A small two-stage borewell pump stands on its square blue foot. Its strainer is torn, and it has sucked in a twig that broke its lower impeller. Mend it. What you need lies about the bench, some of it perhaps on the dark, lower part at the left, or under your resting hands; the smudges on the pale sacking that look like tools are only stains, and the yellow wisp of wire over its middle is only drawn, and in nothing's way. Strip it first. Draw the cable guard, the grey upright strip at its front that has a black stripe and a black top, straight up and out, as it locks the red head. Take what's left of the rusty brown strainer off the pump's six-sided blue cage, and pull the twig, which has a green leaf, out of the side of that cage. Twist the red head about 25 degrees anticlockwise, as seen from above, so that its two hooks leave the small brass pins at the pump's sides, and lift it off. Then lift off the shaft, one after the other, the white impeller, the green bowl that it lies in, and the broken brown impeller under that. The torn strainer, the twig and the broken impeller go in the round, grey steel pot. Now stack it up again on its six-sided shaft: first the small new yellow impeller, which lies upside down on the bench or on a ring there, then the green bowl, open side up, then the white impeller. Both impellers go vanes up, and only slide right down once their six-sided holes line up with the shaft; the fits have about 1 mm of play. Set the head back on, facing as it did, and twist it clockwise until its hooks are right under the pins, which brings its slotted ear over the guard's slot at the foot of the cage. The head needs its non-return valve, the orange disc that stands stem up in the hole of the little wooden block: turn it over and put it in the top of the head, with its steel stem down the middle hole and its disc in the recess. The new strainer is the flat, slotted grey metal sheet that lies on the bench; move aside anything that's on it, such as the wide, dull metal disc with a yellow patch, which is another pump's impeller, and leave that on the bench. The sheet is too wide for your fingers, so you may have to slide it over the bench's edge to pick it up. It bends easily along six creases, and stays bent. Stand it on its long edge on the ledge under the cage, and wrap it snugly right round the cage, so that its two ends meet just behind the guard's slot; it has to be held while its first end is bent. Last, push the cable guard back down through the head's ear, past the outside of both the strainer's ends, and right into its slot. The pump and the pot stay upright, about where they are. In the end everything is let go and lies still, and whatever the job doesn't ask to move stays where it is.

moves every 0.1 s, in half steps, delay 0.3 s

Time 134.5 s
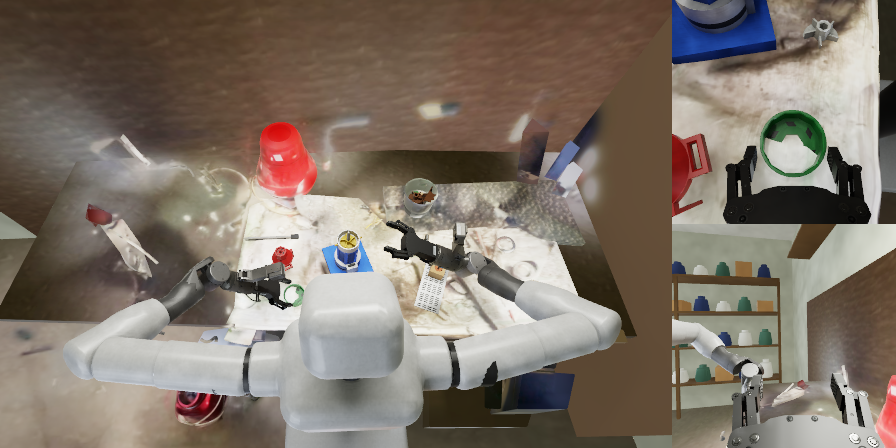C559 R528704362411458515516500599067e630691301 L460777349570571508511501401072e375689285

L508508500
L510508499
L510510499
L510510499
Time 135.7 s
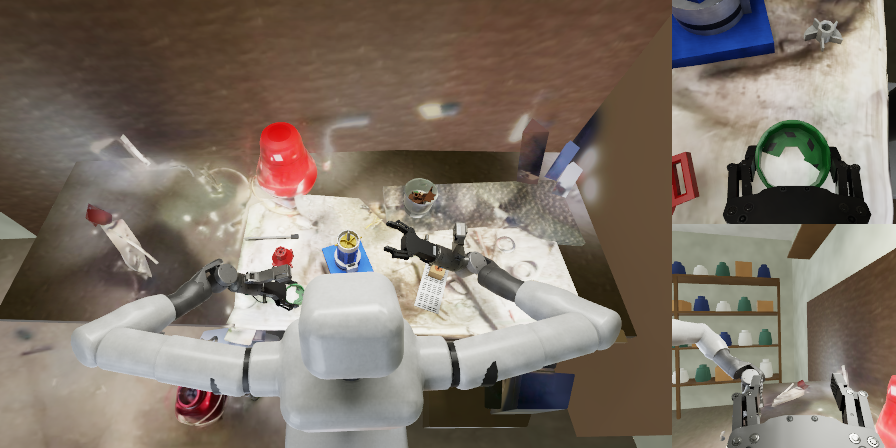C559 R528704362411458515516500599067e630691301 L464781349570571508511500401070e376690290

hold
L500456500
L500410500
L509382512506496498490
L511382513506494500490
L513382511504494500490
L513382513504494498490
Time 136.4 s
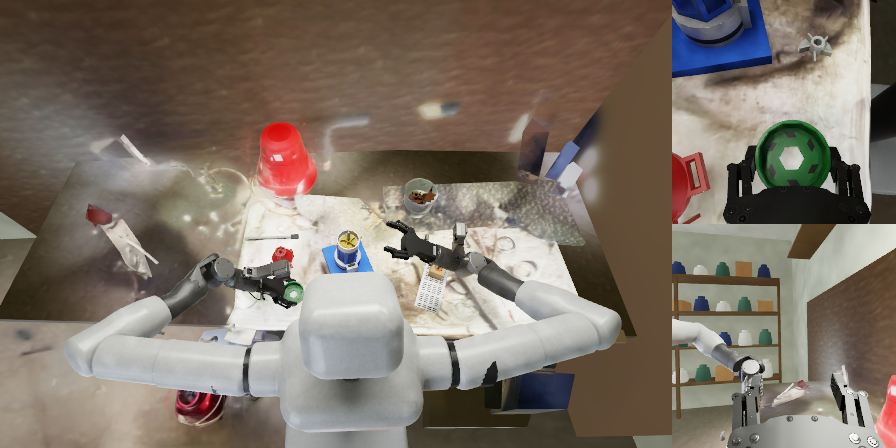C559 R528704362411458515516500599067e630691301 L464771349570571507511498401070e375689285

L511384513506494498490
L509384512506494500490
L511384513504494500490
L515384515504494500490
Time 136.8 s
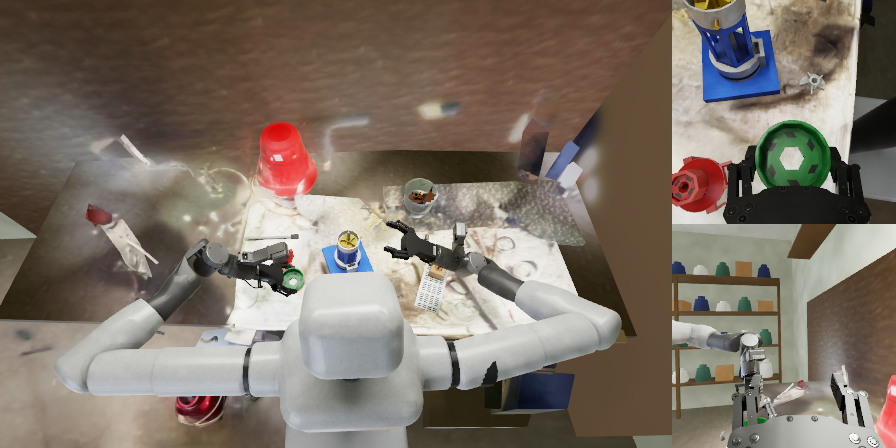C559 R528704362411458515516500599067e630691301 L466748350569571510516498401070e374688278

L536400530506494502490
L555416545506492502490
L561452545504494500490
L559482545e516484577
